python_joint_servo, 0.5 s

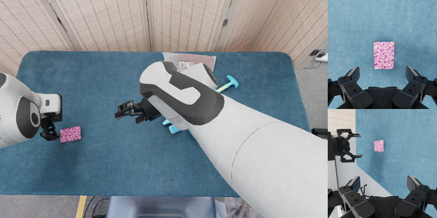R joints -8 8 33 -130 63 129 -77, 447 107 217, -14 75 -65, 12 -64 -76, 85. L joints -8 4 26 -142 -2 146 52, 451 400 120, 0 0 -100, -98 -22 0, 85. Camera 207 -26 864, 39 1 -92, 2 -100 -1
right.servo_j([-0.138, 0.135, 0.579, -2.264, 1.106, 2.260, -1.341])
right.gripper.move(0.085)
left.servo_j([-0.132, 0.067, 0.450, -2.483, -0.043, 2.546, 0.914])
left.gripper.move(0.085)

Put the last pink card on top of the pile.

finish()
